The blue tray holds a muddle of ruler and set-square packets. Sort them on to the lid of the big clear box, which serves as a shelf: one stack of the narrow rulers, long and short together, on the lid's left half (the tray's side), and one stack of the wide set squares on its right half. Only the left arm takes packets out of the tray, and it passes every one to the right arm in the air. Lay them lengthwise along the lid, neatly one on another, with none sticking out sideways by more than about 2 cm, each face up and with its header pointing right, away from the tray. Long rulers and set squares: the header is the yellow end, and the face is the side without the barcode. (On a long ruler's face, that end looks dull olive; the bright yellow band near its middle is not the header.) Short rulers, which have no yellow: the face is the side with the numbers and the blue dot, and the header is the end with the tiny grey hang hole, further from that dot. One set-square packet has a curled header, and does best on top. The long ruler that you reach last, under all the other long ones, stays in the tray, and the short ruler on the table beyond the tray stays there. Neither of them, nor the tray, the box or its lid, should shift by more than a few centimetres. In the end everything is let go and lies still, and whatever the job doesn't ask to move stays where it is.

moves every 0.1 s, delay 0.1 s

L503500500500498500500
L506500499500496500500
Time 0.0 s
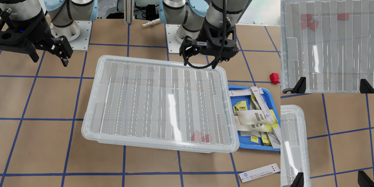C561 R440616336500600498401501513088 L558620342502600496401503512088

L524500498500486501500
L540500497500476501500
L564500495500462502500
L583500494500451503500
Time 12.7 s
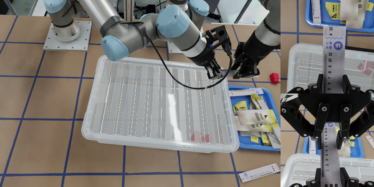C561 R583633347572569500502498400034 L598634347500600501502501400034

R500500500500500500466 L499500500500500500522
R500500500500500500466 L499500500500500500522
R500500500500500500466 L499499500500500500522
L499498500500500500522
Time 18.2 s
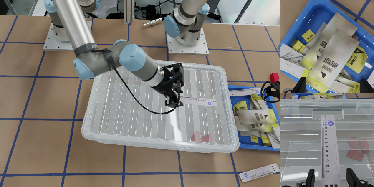C561 R554664335567574495493500400056 L654676331503600500461501592087

L499565502502539500500
L499552502501524500500
L499535502501513500500
L499522501501507500500
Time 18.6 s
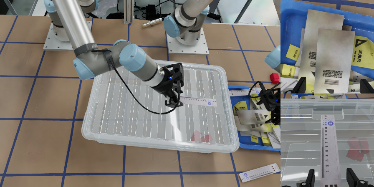C561 R554664335567574495493500400056 L654691331503600500493500600087

L499513501501503500500
L499508501
L499505501
L499504501
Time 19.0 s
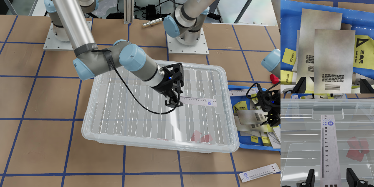C561 R554664335567574495493500400056 L654693331504600501494500600087

L499503501
L500502501
hold
hold
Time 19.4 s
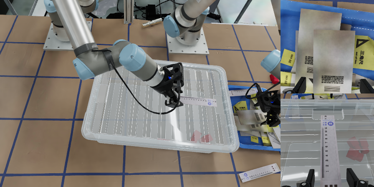C561 R554664335567574495493500400056 L654693331503600501495499600087

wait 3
R500498500 L500501500
R500496500 L500503500
R500489500 L501508500499500501500
R500482500 L501513500
R496475500 L501516500
R492470500 L500518500
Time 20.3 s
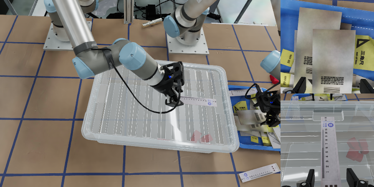C561 R554662335567574495493500400056 L654695331503600501495499600087

R488467501 L500516500
R484466501 L500514500
R483466501 L500510500
R481467501 L500506500
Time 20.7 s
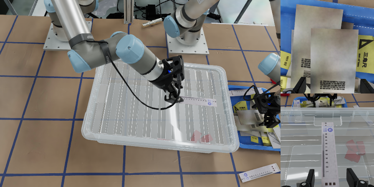C561 R551654335567574495493500400056 L654699331502600500495500600087

R484474501 L500504500500500500474
R486481501 L499502500500500500474
R491488501 L499501500500500500474
R494493500
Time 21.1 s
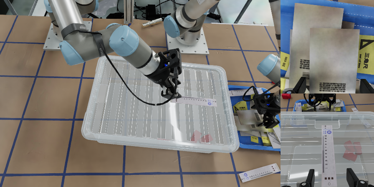C561 R547648335567574495493499400056 L654700331502600500495500600076

R497497500 L500500499500500500486
R498498500 L500500500500500500489
L500500500500500500489
L500500500500500500489
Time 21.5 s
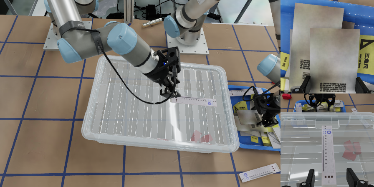C561 R546647335567574495493500400056 L654700331503600500495500600073

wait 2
R500496500 L500496500
R500492500 L500493500
R501472500501500500532 L500476500
R501453499500500500532 L500459500
R504432500503503499532 L501434498
R506418501506506498532 L500414499
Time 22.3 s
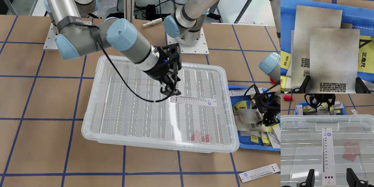C561 R546639335567574495492500400065 L654695332502600501495499600073

R511409504515515496523 L497399499500494502490
R515403507523523494508 L494390501500489504490
R519401509535534492500 L485385503501476509490
R522400510545543490500 L477382506501465513490
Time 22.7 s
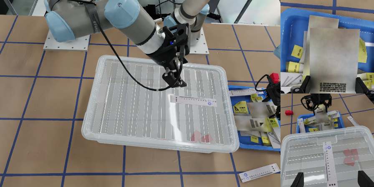C561 R549618336569572496479515403087 L653671331500600501489499599073

R524410511554549488500 L465381509504451519490
R526421512560553487500 L455380511507439523490
R527443512565555487500 L446382514513431527490
R527461512568555487500 L440384515518425529490
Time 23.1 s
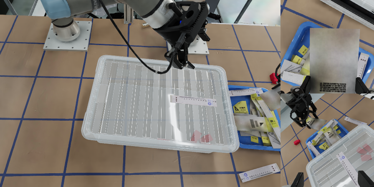C561 R554597338574567497448555434087 L645643333483598501450490586073

R528476512572555487500 L437399516525423530490
R529487512575555487500 L435414516530423531490
R530494512579555487500 L434438516536425531490
R531498513583555487500 L434458516541427531490
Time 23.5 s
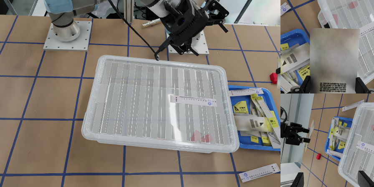C561 R560591341580560498440580493087 L630621337456590501416459535073

R532500513587554488500 L434474516546430531490
R533501514590554488500 L434483516551433531490
R533501514592552488500 L434489516556437531490
R532501514593551489500 L434492515560441531490
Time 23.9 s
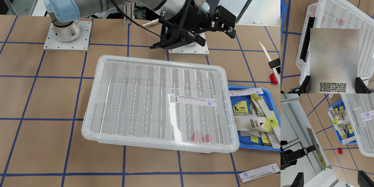C561 R566591344585552500458567561087 L611615341431572501434437458073

R530501512586545490500 L435494515563446531490
R527502511580540491500 L436494515565451531490
R522502509566532492500 L441495514563459529490
R518502507552525494500 L446495513560465527490
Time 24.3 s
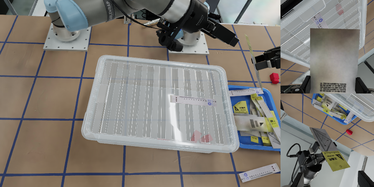C561 R571590345589546502483530594087 L598614344415553500473457414073

R512502505536516496500 L456496510549474521490
R508502503521509498500 L465496508540481517490
R505503502511505499500 L476497506527488511490
R503503501505502500500 L485497504517493507490
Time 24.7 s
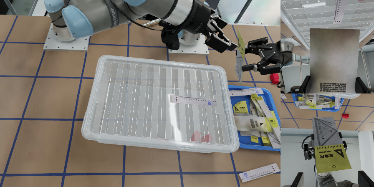C561 R573590347591542502497501600087 L587614347407536500498494400073

R502503501 L491498503509496504490
R502503501 L495498502505498502490
R501502500 L498498501
L499498501
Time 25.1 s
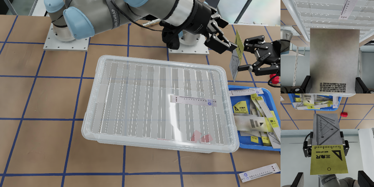C561 R574591347590543503498499600087 L585614347406534500501501400073

hold
hold
hold
hold
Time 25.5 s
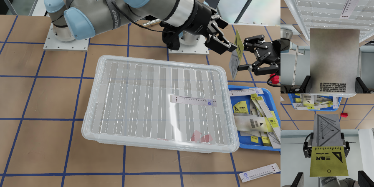C561 R574591347590543503497499600087 L585613347406534500501501400073

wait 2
R503502500
R505504499
R513510499
R519516499
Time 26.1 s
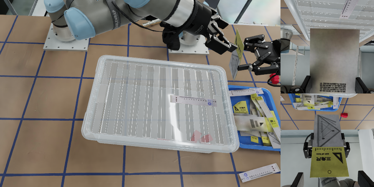C561 R574592347590543503497500600087 L585613347406534499501501400073

R525518500
R529519500
R527516501
R524513501
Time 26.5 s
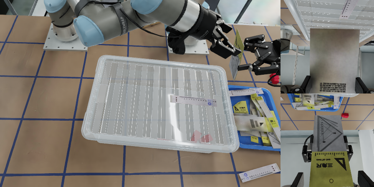C561 R581596346590543503497500600087 L585613347406534500501501400073

R517509501
R511506501
R507504500501499500474
R504502500501499500474
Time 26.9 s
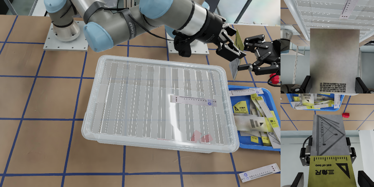C561 R584598346590543503497500600087 L585613347406534500501501400073

R502501500501500500474
hold
R500500501500500500483
R499501499500500500488
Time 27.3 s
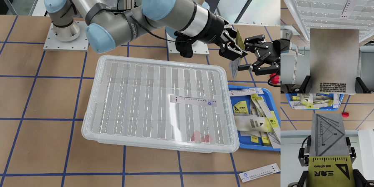C561 R585598347590543503497499600074 L586613347406534499501501400073

R499501499500500500488
R499500499500500500488
R499500499
R498500499
R498500499 L499500500500500500515
R498501500 L499500500500500500515
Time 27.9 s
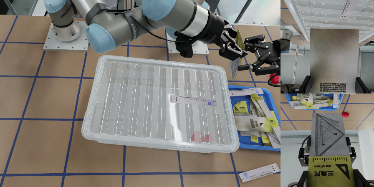C561 R585598347590542504497499600074 L586613347406534499501501400073

R498501500 L501500500500500500515
R498501499 L503499500500500500515
L518494499499500500511
R498499499 L533490498
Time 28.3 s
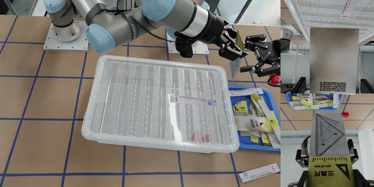C561 R585598347590543504497499600074 L586613347406534500501501400088

R491501499 L560486493499500498500
R484503499 L581484489500500496500
R465510498495498500490 L592492484500500485500
R447516497491496501490 L596501480500500476500
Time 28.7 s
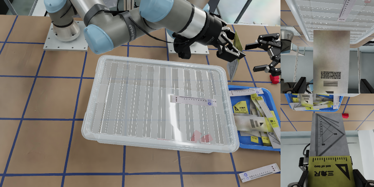C561 R581600346590543504496500600074 L603610345407538500501501400088

R426527496480491502490 L594525478501500464500
R409536495470486503490 L592546475501499455500
R398545494455478505490 L589565475500499449500
R393550494445473507490 L587577474500499446500
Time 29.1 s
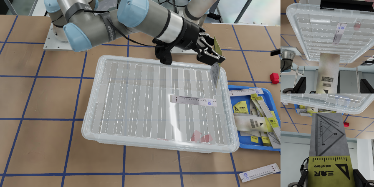C561 R564607345589545503488517598074 L622617340422562501500501400088

R415540496453476506490 L566561480500499458500
R415541496449473507490 L551563484500499457500
R435532498459477505490 L532544490499499469500
R429536497454473506490 L525552492499499465500
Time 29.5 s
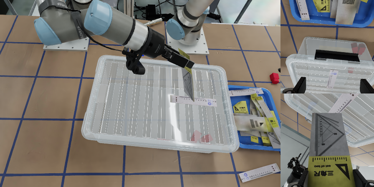C561 R541618343586551501465556575074 L638635336453588501501501400088

R445528498464479505490 L516538495499499473500
R435532497458474506490 L512546496499499468500
R448526498466479505490 L507534498500499476500
R436532496458473507490 L506543499500499470500
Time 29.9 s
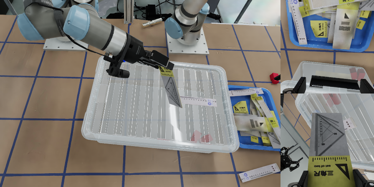C561 R528624342583555501452573548074 L641645335473596500502501400088

R448526497466478506490 L504532499500499478500
R436532496459472507490 L503527500500499479500
R448526497467477506490 L502516500499500486500
R436532496460471507490 L502513500499500486500
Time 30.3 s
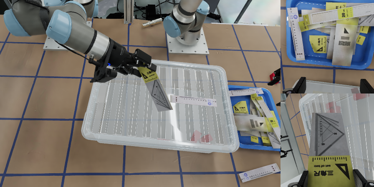C561 R512633341580560499440580508074 L642653335493600501502501400088

R448526497468476506490 L501507500499500490500
R440534497459468507490 L501504499499500493500
R434540496452462509490 L501502499500500496500
R440548497444453511490
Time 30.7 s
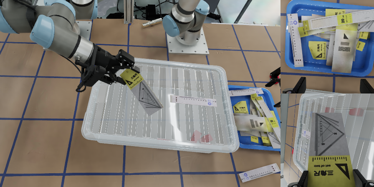C561 R500639340577564499438574474074 L642655335499600500502500400088

R446553497438447513490
R462554498438444513490
R474554499438442514490
R484548499445446513490
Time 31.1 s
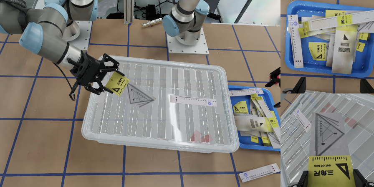C561 R489651340572570497454544423074 L642655335500600500502500400088

R491542499452452512490
R496531500465464509490
R499522500476475506490
R500513500486485504490
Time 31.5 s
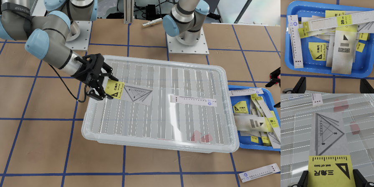C561 R486660339566575495485507401074 L642654334500600500502500400088

R501507500492491502490
R501504500496495501490
R501502500498498501490
hold
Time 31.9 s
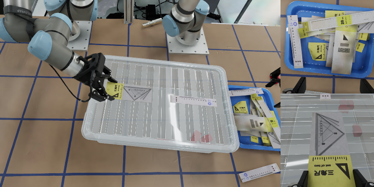C561 R486662339565576495493500400074 L642654334500600500502500400088

hold
hold
hold
hold
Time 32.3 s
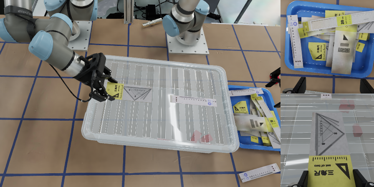C561 R486662339565576495493499400074 L642654334500600500502500400088

hold
hold
R500500500 L505503499500504500500
R500501500 L510506498500508500500
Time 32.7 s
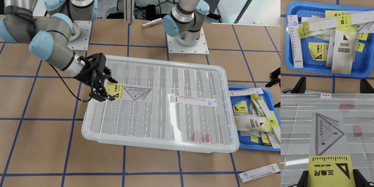C561 R486662339565576495492500400074 L643655334500600500501500400088

R500502500 L527520494500525500463
R500504500 L542532490500541500464
R500505501 L556545486500557500463
R500506501 L564555484501567500490
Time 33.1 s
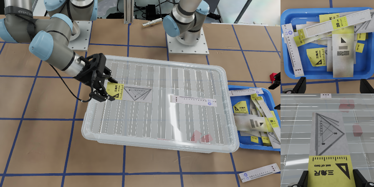C561 R486663340565576495492500400074 L651661332499600501472500404069

R500505501 L568561484501574500475
R500504500 L570564484501577500489
R500503500 L559566487501576501500
R500502500 L547567489501573501500
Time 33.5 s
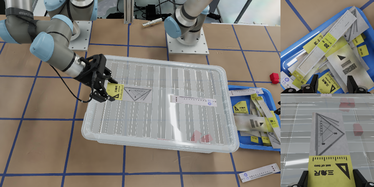C561 R486664340565576495492500400074 L667676329500600502421501439051

R500502500500499500514 L532560493501558501500
R500501500500499500514 L519552496501543501500
R500501500500499500514 L510536498500527500500
R500500500500500500514 L505524499500515500500
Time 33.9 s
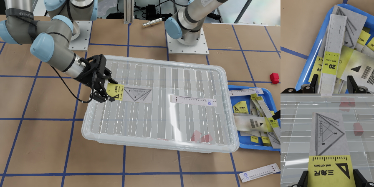C561 R486664340565576495493500400075 L673688327500600502404500473051

R500500500500500500512 L502514500500508500500
L501508500500503500500
L501504500
L500502500
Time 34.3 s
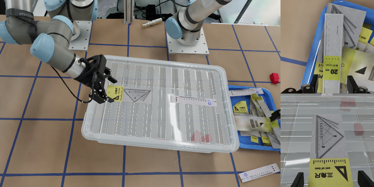C561 R486664340565576495493500400087 L673691327500600502402500479051

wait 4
R500498500 L500502500
R500496500 L500504501
R500489500 L500509501
R500481500 L500513501499501500500
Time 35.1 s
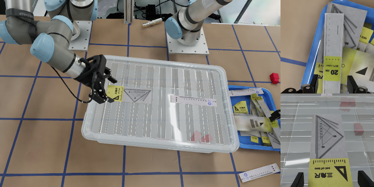C561 R486664340565576495493500400087 L673692327500600502402500479051

R499474500 L500516501
R497470500 L500518501
R496467500 L500516500
R494466500 L500513500
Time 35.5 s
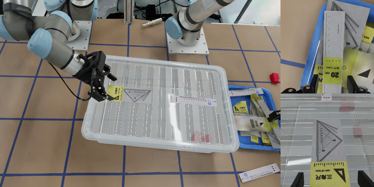C561 R486657340565576495493500400087 L673697328500600502402500480051

R494466500 L500509500
R493466501 L500506500
R494473501 L500503500500500500472
R495479501 L500501500500500500472
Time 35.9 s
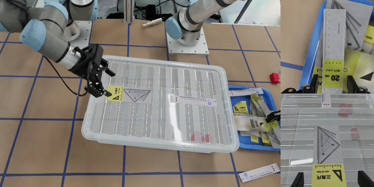C561 R485650340565576495493500400087 L673698328500600501402500480051

R497486500 L500500500500500500472
R498491500
R499495500 L500500500500500500483
R499497500 L499497501500500500489
